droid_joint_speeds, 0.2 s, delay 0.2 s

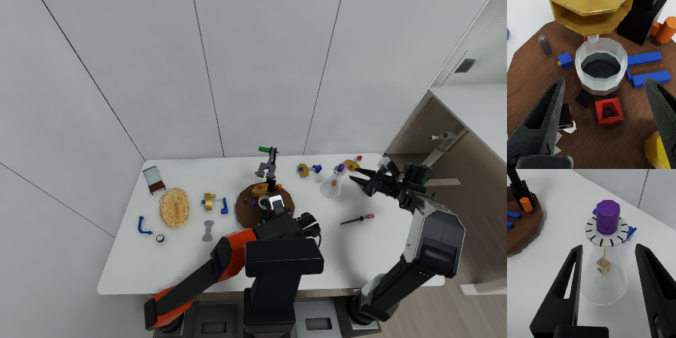R joints -27 100 -61 -4 67 -34, 393 -355 180, 69 67 -26, 70 -72 -1, 41. L joints -68 146 -140 74 63 -77, 312 -33 99, 84 24 -48, 27 -96 -1, 61. Camera -75 21 831, 62 0 -79, -3 -100 -2

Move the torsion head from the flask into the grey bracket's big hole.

[0.09, 0.04, 0.03, -0.16, -0.07, 0.11, 0.57, 0.00, 0.00, 0.00, 0.00, 0.00, 0.00, 0.33]
